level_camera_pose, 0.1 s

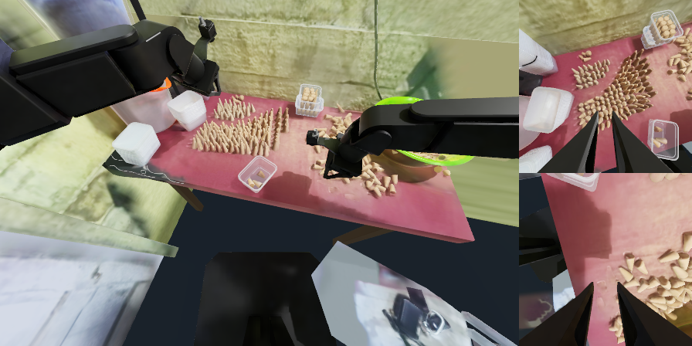R 191 389 238, -17 98 4, 34 2 94, 34. L -122 273 425, 27 82 50, 88 0 -47, 19. Base. Camera 465, 0 86 51, 100 0 0
R548597309483598504534502594034 L469568356527582550588500453019 B500500500

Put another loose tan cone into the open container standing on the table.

R555597310483598504530501595035 L469568356527582550588500453020
